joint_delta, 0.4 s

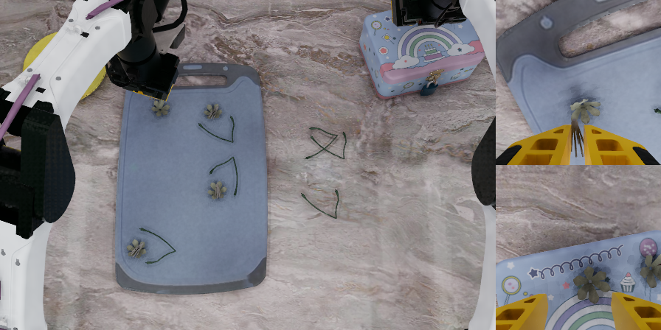R joints 4 135 126 -56 1 -1, 555 -265 117, 41 1 -91, 8 -100 3, 45. L joints -18 133 117 -71 0 0, 441 163 63, 3 -1 -100, -30 -95 0, 8. Camera -1 -10 871, 36 2 -93, 1 -100 -2

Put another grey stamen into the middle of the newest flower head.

R488496497493494512501 L500502500499500499496
